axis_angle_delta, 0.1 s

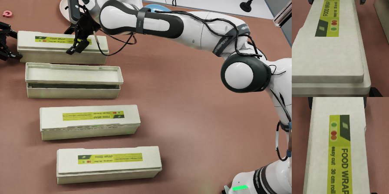R 602 96 74, -3 51 -86, 100 5 -1, 88. L 600 255 35, 4 -86 -51, -100 -4 -1, 89. Camera -113 183 892, 48 -36 -80, -17 -93 32

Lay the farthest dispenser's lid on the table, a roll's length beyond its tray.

right position: 0.6 0.5 -0.5; rotation: 0.58 -0.57 -0.59 0.7; gripper: 8.9
left position: 0.2 -0.5 -0.2; rotation: -0.83 0.30 0.48 1.1
